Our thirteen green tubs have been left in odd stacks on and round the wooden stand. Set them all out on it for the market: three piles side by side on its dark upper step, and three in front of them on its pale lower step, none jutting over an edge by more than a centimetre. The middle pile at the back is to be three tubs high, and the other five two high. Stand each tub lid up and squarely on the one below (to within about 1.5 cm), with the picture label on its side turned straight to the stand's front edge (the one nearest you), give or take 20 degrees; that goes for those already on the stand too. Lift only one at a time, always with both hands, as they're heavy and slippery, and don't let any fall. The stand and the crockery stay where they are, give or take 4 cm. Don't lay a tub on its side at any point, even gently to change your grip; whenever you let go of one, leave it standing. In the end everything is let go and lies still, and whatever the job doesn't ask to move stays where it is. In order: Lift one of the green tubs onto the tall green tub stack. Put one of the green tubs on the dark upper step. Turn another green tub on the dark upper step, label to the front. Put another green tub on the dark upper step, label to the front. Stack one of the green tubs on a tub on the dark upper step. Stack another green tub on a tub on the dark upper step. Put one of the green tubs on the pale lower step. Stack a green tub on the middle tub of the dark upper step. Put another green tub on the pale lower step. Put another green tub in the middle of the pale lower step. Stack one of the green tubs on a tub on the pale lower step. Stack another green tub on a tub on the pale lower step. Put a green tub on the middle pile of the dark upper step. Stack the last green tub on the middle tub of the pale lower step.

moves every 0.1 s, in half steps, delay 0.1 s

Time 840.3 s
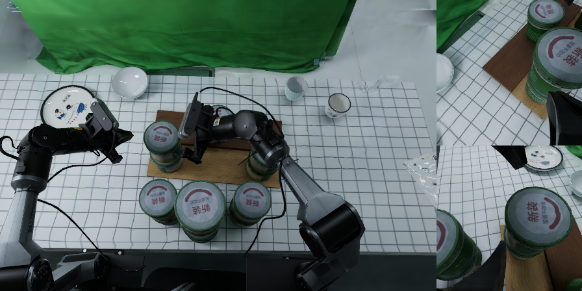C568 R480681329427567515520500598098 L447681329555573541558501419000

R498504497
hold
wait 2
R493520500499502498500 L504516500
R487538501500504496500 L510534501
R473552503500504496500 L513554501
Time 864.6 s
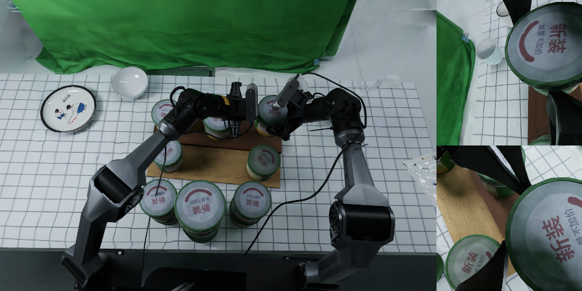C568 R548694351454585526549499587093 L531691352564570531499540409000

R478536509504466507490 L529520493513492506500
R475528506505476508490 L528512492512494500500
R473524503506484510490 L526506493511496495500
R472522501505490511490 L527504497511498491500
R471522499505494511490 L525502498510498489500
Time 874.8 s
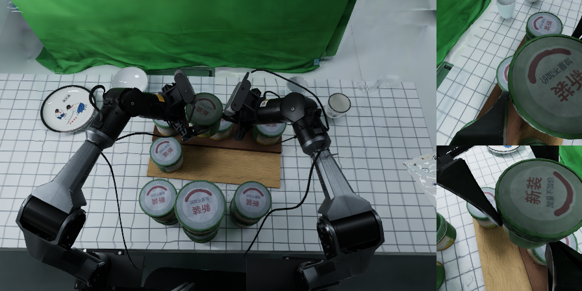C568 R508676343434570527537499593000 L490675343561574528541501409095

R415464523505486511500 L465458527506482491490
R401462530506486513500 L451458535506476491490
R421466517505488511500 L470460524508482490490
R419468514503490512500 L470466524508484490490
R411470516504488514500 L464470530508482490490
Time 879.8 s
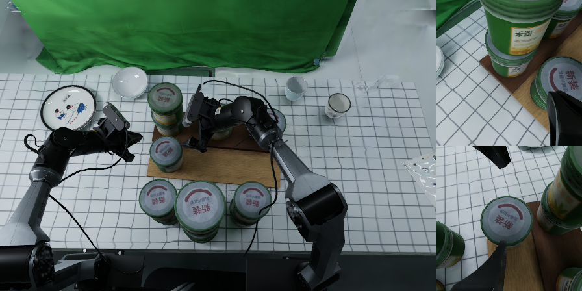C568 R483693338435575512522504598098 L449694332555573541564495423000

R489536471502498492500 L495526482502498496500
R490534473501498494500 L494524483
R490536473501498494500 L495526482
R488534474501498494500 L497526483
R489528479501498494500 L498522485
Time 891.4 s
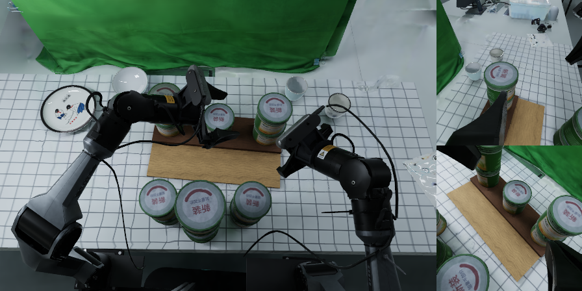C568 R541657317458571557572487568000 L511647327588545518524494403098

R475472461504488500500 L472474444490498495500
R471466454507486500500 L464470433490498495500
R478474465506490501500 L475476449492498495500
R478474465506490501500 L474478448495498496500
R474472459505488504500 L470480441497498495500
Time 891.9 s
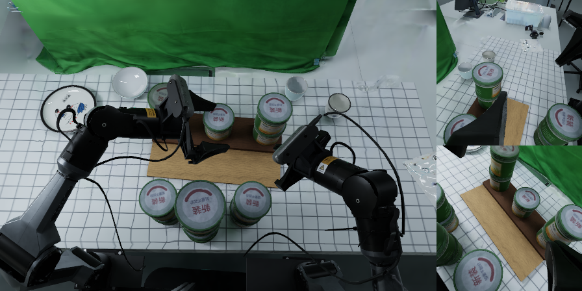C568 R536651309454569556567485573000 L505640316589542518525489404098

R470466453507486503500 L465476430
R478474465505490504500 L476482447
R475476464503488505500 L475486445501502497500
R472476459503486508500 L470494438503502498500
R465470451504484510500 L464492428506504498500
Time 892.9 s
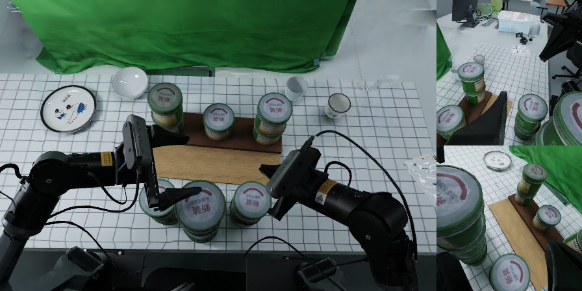C568 R525640293439562550555487583000 L491631290592535520524493403098

R464484466496486512500 L478514450508506505500
R465486470494488513500 L479522456506506506500
R466486472494488513500 L479526456506506506500
R469488477494490513500 L481522462506506506500
R471488480496492512500 L485520469506504506500
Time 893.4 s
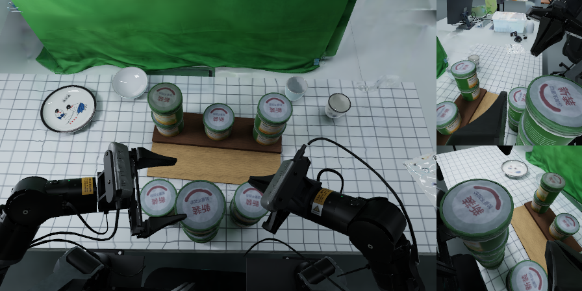C568 R519639287432560542548494587000 L486632280592535518521496402098

R478488488496494509500 L492518479505504504500
R480490491498496508500 L493518485503504505500
R482492495498496508500 L494518487
R480492494498494508500 L494518487
R481494496498494508500 L493518485
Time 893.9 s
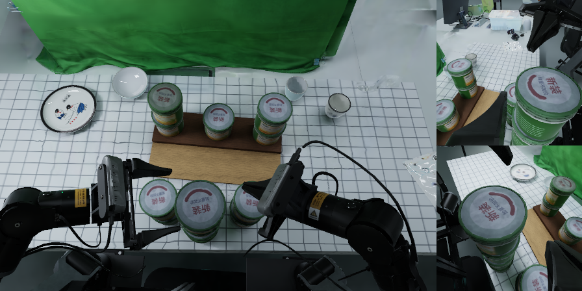C568 R517638285429558539546498589000 L484633277592536517519498402098

R480494494498494508500 L493518485503502505500
R480496494497496507500 L494518487503504505500
R485498498499496506500 L497516495
R487498501 L499514498
R490500504 L500512500
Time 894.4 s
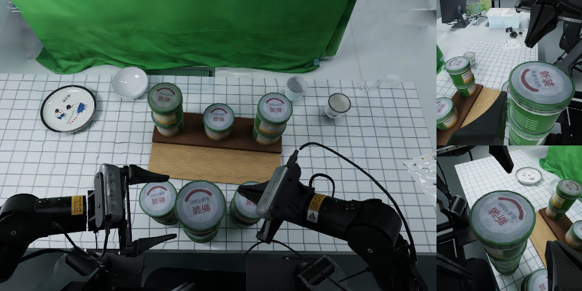C568 R515637283426557536544501590000 L483635274591537516518500402098

R492500505 L502510499
R492500505 L502510499
R492500505 L503508501
R492500503 L501506502
R496502500
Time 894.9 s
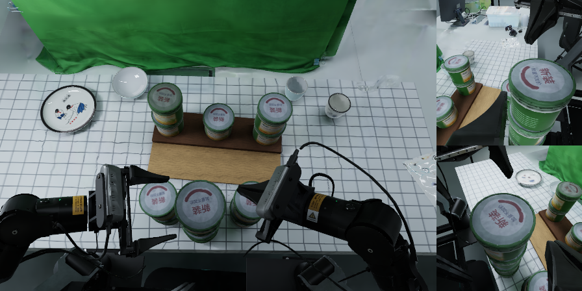C568 R515636283425555536544501590000 L483636274591538516517500402098

hold
hold
hold
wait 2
R499514498497502495500 L507514503499500506500
R496530498495502492500 L514530503497500514500
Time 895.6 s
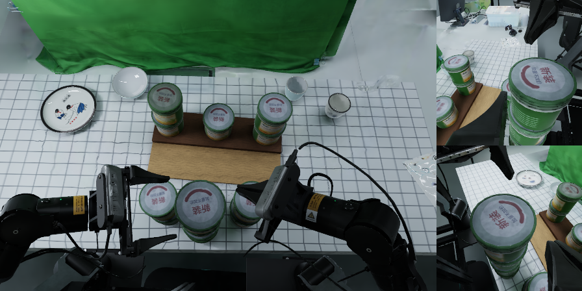C568 R514636282425555535543501590000 L483636274591538516517501401098

R494548499493504488500 L525544506497500521500
R496558500493504485500 L531554511494498525500
R494558502494504487500 L542554518494498525500
R492554503495506489500 L546548520495496522500
R489538502497506492500 L545534519496496517500
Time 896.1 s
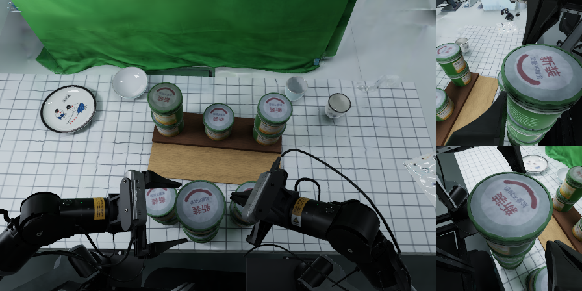C568 R512646281429563532543502590000 L488644273586550513514501401098

R489524502498504494500 L541522516498496511500
R490510504 L529514512497496507491
R492504503 L516506511499498503491
R491500501498502501500 L512496511500498500460
R491498501 L512492511502498499460
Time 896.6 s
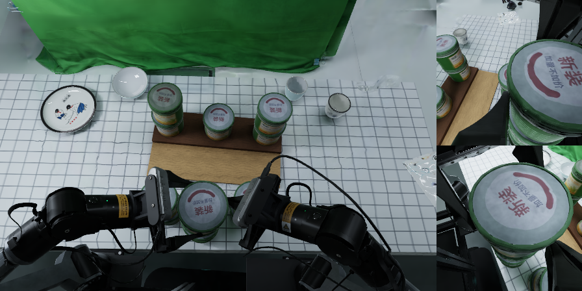C568 R510650280431565532543501590000 L494648275583555513516501401093

R492490503499502503500 L511482510502496496460
R492482503500502504500 L511474510505496492460
R491462501 L508456509504496491460
R491446501502500506500 L510438508504498491490
R494438506502500506500 L512428516504498491490
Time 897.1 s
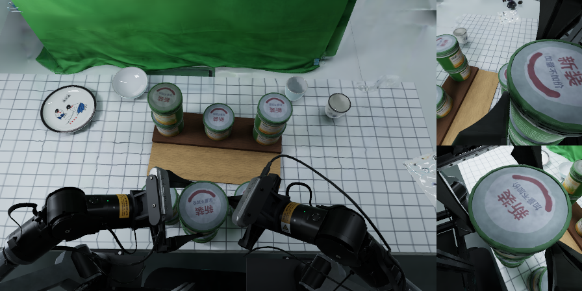C568 R510648280432565533544501590000 L494647275582556513515501401092

R497432514503502508500 L516426525502498492490
R508444535501508509500 L527436547502498492490
R519454552502512511500 L538448564502500492490
R528470563502512511500 L548464576504504491490
R531482568503512508500 L552474583505506490490
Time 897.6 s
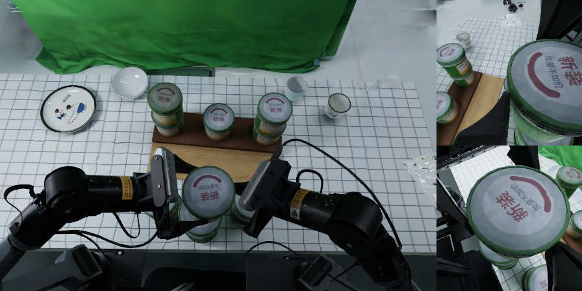C568 R514640288433564538551502586000 L498639283582556512514501401092

R529486560503508508500 L550480575505506490490
R528496558503506508500 L549488573505508490490
R528506558502504506500 L550496572504508491490
R529514560502504506500 L552500571504510491490
R526526557499500503500 L552512567504510491490
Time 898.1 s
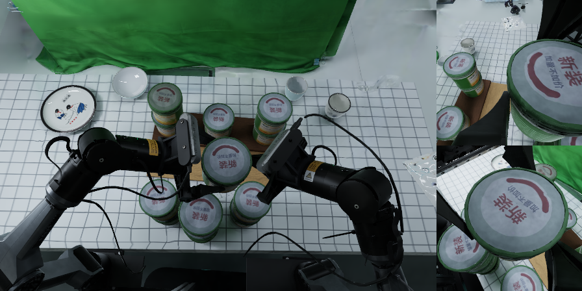C568 R522643301436564543557502582000 L506642298582556508509501400092

R526536552 L550520561504510491490
R524540549498496501500 L550524556505512490490
R523544544498494501500 L552528552505512490490
R524548542497492499500 L552530548505512490490
R522550538497492499500 L551530543505510490490
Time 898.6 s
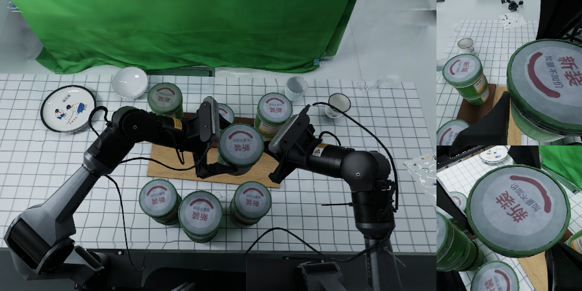C568 R530654313439567542558502581000 L514653310582557502501501400092

R521554534497492499500 L551534536505510490490
R521556529497490499500 L553536531505510490490
R520556528497490499500 L550536527507510489490
R520560520497490499500 L552538522504510488490
R520562516497490499500 L555540515504508488490
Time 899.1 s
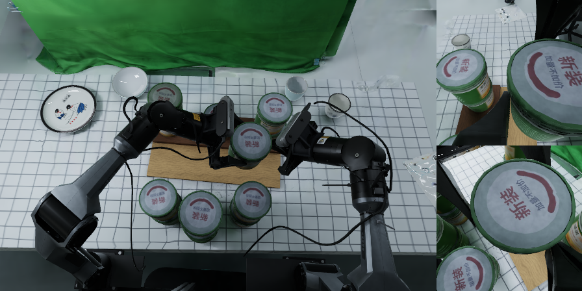C568 R538670320441572536554503584000 L522669319582557496493502400092

R520564513496490498500 L553540509502508489490
R521566508496490498500 L555540505502506489490
R522568505496490498500 L556540502502506489490
R521568503494490499500 L557540500502506489490
R522568505494490499500 L558538499502504489490
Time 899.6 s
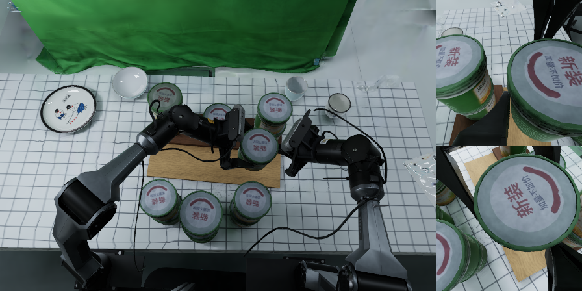C568 R546687323444577532551501586000 L529686322582556492489502401092

R523568502494490499500 L559538496502504489490
R520564502496490500500 L558534494502504489490
R521564503496490500500 L561532495502502489490
R521566503495490503500 L562530496502498489490
R513560501496492505500 L552524496502498489490
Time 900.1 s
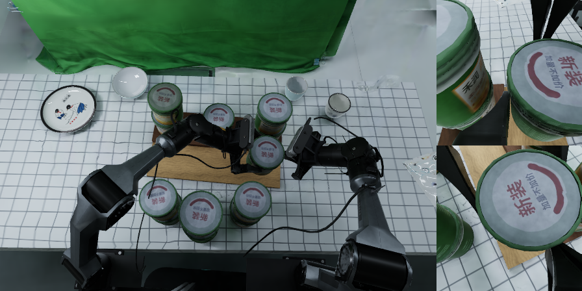C568 R553701324447580528547501588000 L536700323582556492489502401092

R501554497497494507500 L542518492502500489490
R487542494498494508500 L530506491502502489490
R481536493496494509500 L524500489502502489490
R479530492496494509500 L522492491501504487490
R480526491496496509500 L522490491501504487490
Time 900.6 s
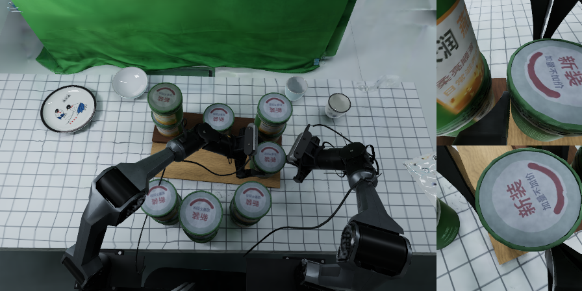C568 R557713325447581527546501589000 L540712324582556494491503400092

R481516488495496508500 L519490488499504491490
R481508488494496509500 L516492488497504495490
R487502491495498508500 L510496489496502498490
R494500494496500505500 L505504490494502499490
R501500497496500505500 L505504492494502499514
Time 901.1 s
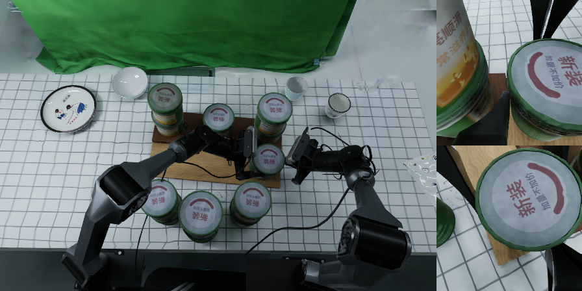C568 R557716325447581527546501589000 L540715324583556494491503400092

R508500497496500505500 L505502492496502498507
R513494499 L489494493496502500506
R521486499 L470484493497504502500
R516468499 L452468495499504506500
R512454497 L441452497500504507500
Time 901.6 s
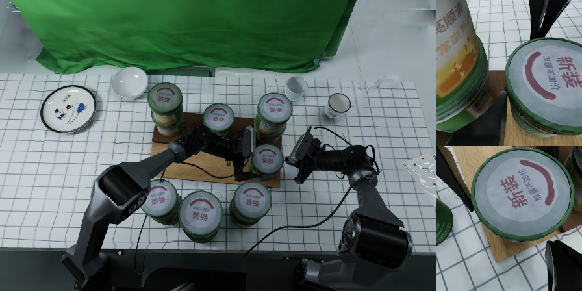C568 R559715325447580527547501588000 L538715324582557494491502400098

R510440494 L446436497498504508500
R510428494 L452430495498504511500
R507444493 L469452492496504509500
R504466491 L484470494499504506500
R502484489 L492486495
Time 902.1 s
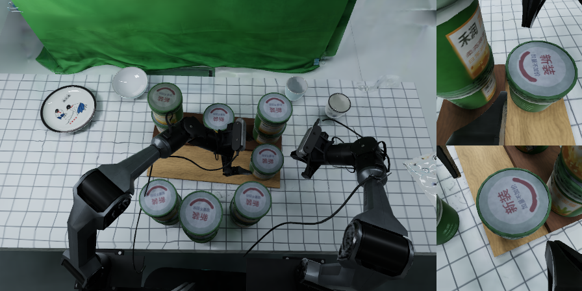C568 R561706326446580527547502589000 L529705324579561494490502400098

R502490492 L495492496
R503490493 L498490497
R503490493 L498490497
R501490494 L499490498
R501494497 L497492499
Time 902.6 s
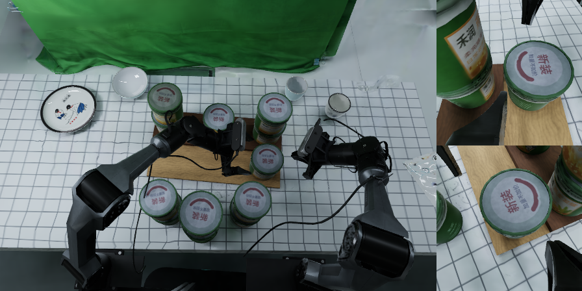C568 R561705325446580526546503589000 L529704324578562492489501401098

L498496501
hold
hold
hold
R494492494501496494540 L495490496494494502460
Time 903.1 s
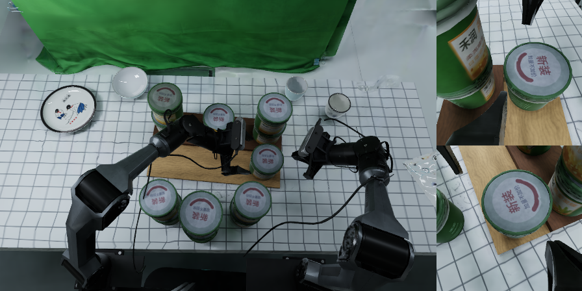C568 R561704325445580525546503589000 L529704324578562492489502401098

R491484489501492490540 L489480493488488503460
R481470481504486483540 L478464488480480506460
R474462474503482479540 L469456484474476507460
R468454468504482473540 L461452480469470510460
R468452464503482472538 L457450477466466510465
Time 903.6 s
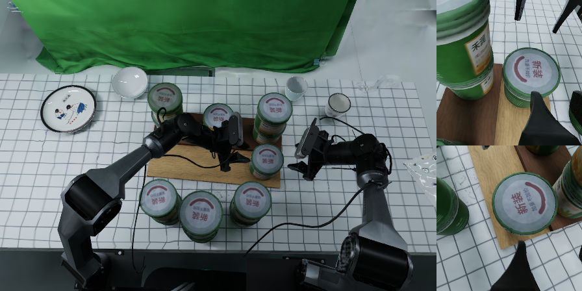C568 R558698322453585523538496592077 L525695322578563495502490401019

R466450462506484472521 L457448473466464510481
R466450462507486474508 L456446471468462509500
R463448460508488476500 L453442466469462508500
R461446456509492477500 L452440462469460508500
R452438447513496483500 L446434449474460507500
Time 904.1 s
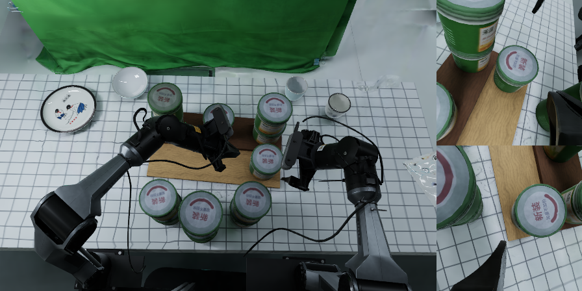C568 R552688314466591524528486595098 L516682317575566501526472408000

R445432440515500486500 L439426441478460507500
R444438441513502494500 L443434437490468506500
R448448448512504500500 L448446441499476506500
R451456453510504505500 L453456445504482507500
R466472469508502505500 L469478463503490505500
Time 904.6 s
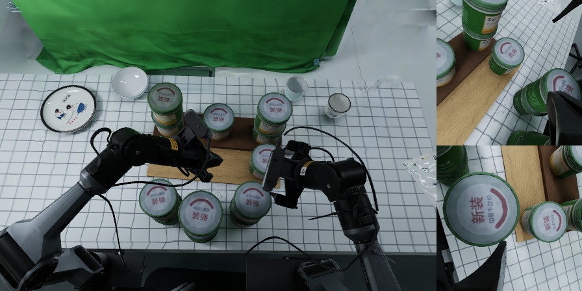C568 R540675301472591531525475594098 L504665305571569514549466419000

R465472468505502508500 L468480461506494506500
R457470459505502511500 L464480454511496507500
R447462451505504516500 L455474443516496506500
R461470465506504513500 L467482459512498504500
R460474464501506516500 L467490459515502505500
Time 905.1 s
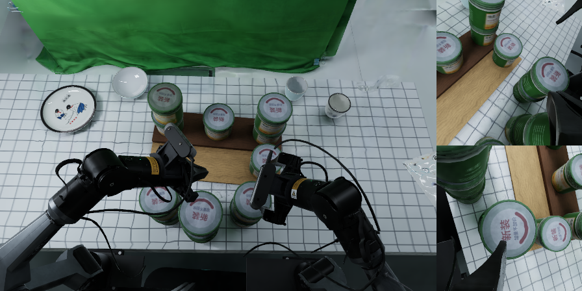C568 R532669293467588534528474593098 L496658296569570522552474419000

R453472456498506520500 L463496453517506508500
R443468448496506524500 L456496442523508509500
R438468447494506528500 L451500438524514511500
R436470448489508528500 L454508442524516511500
R438472454489508528500 L459514446522516512500
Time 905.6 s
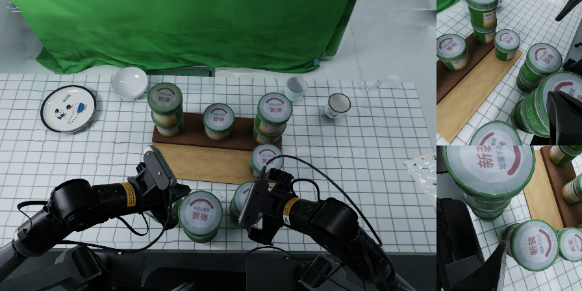C568 R522664281457584532535483592098 L486655284567569528547489413000

R458478475494506520500 L477514467514510508500
R462484481496506517500 L481514474511510507500
R462486481495506515500 L485516476509512506500
R459486481495506518500 L485518472509514506500
R462488484495506515500 L487518475509512506500
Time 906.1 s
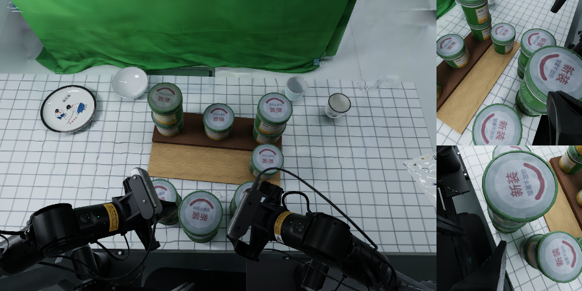C568 R515662275450582529541493591098 L481657276566570528541498409000

R464490488496504512500 L490516480509512506500
R472494494498502508500 L495512489508508505500
R475494497500500507500 L496512490507506503500
R473496496500500507500 L496512490507508503500
R470496493501500509500 L496512490505508504500
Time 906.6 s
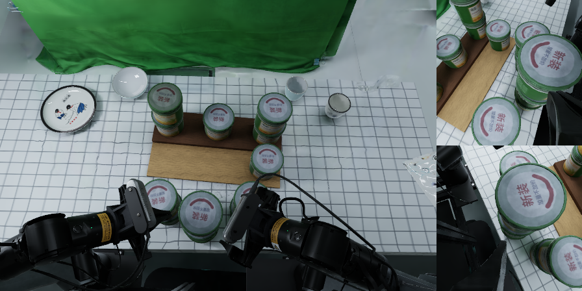C568 R513660272447580528544497590098 L479658274566570527536503407000

R470496493499502510500 L497512488505508504500
R472496494500502507500 L498512489505508504500
R477500498 L500512493504506502500
R481502500 L503510498
R482502502 L504508500
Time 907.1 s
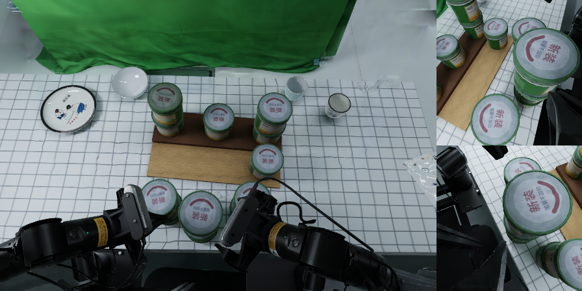C568 R511659271445579528546500589098 L477659272566570527533504406000

R482502502 L504506500
R483502503 L504506500
R483502503 L504504500
R487502501 L506502501
R491502501 L506500501
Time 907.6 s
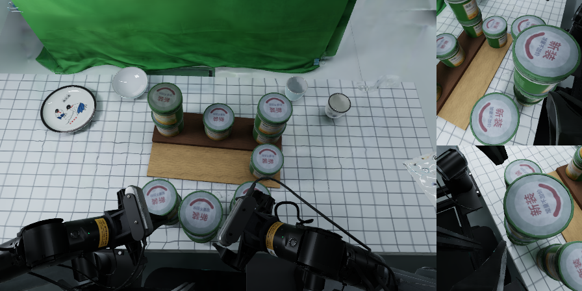C568 R509659271444578528546500589098 L477660271566571526533505406000

hold
hold
hold
hold
R492518503 L502518499
R483534503 L503534498
